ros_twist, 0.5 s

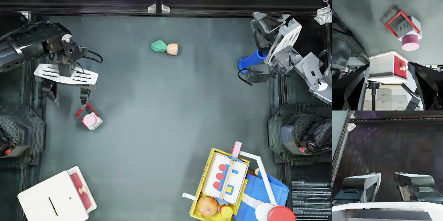R 281 -241 262, 80 53 -26, 21 15 97, 22. L 90 253 129, -57 16 -80, -14 -99 -9, 61. Camera -7 3 835, 11 -4 -99, -1 -100 4

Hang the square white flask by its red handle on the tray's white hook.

right_twist: {linear: {x: 0.000, y: 0.000, z: 0.000}, angular: {x: 0.00, y: 0.00, z: 0.00}}
right_gripper: {position: 0.022}
left_twist: {linear: {x: 0.014, y: 0.016, z: -0.093}, angular: {x: -0.08, y: -0.05, z: 1.14}}
left_gripper: {position: 0.062}
